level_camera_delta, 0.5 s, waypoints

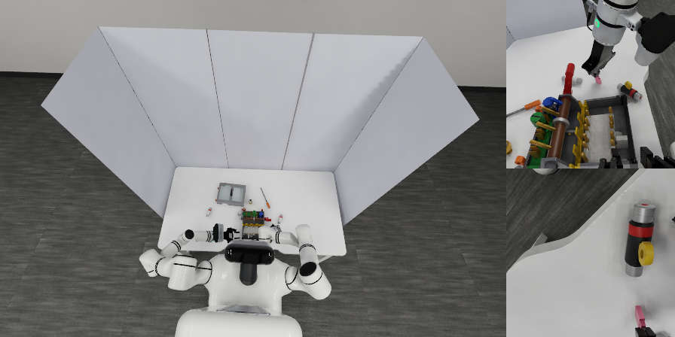R 184 1469 394, 34 87 36, -72 0 70, 3. L -79 1398 337, 76 63 18, 6 20 -98, 28. Camera 1504, 1 87 50, 100 -1 0

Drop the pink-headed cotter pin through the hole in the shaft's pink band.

R482408490501503522497 L524520470507505465489
